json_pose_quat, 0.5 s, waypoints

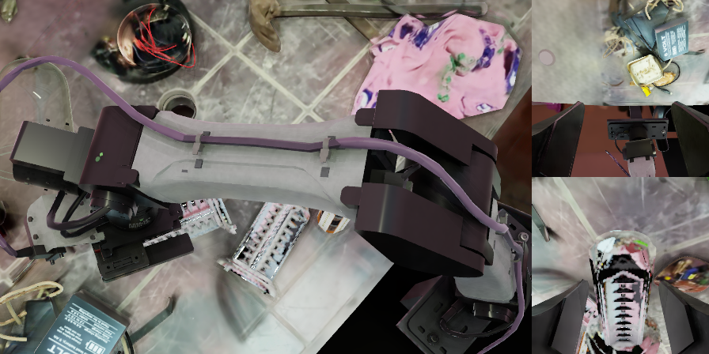R 334 -5 62, 5 23 -97, 92 -39 -5, 73. L 272 269 310, 44 -1 -90, -2 -100 0, 87. Camera 149 0 764, 18 -19 -96, -71 -70 0
{"right": {"position": [0.334, -0.005, 0.062], "rotation": [0.085, -0.829, -0.546, -0.084], "gripper": 0.073}, "left": {"position": [0.272, 0.269, 0.310], "rotation": [0.002, 0.974, -0.010, 0.228], "gripper": 0.087}}

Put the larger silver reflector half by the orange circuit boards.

{"right": {"position": [0.347, 0.011, 0.033], "rotation": [0.061, -0.856, -0.502, -0.105], "gripper": 0.032}}
